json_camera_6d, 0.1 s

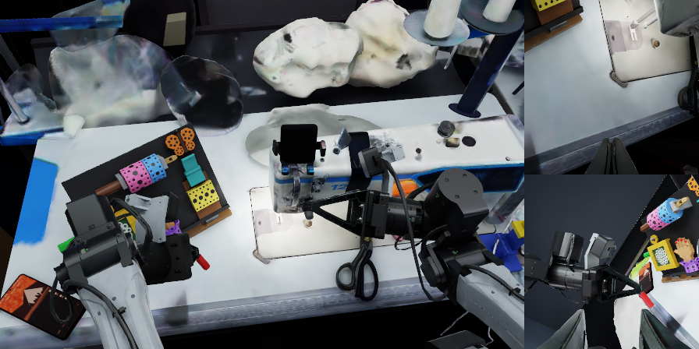R 90 48 646, -99 -13 8, 8 3 100, 36. L -117 130 704, 44 3 90, 88 -20 -43, 3. Camera 820, 0 -58 -81
{"right": {"position": [0.090, 0.048, 0.646], "rotation": [0.128, -0.992, 0.015, 0.078, 0.026, 0.997], "gripper": 0.036}, "left": {"position": [-0.117, 0.130, 0.704], "rotation": [-0.169, -0.979, 0.112, 0.880, -0.201, -0.430], "gripper": 0.003}}

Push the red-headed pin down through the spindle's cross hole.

{"right": {"position": [0.090, 0.049, 0.645], "rotation": [0.128, -0.992, 0.013, 0.078, 0.023, 0.997], "gripper": 0.036}, "left": {"position": [-0.088, 0.108, 0.688], "rotation": [-0.336, -0.896, 0.291, 0.776, -0.439, -0.453], "gripper": 0.000}}
